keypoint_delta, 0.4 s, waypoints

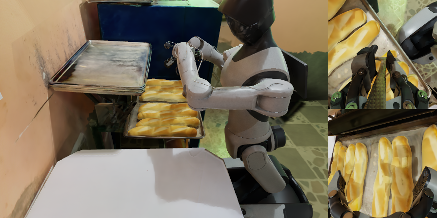R 8 568 1327, -79 52 -32, -10 42 90, 121. L 170 574 1150, 28 84 47, 81 6 -58, 14. Camera 786, 0 57 82, 100 0 0

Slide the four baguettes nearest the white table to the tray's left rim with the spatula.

R500500500 L584508525496515449528519442
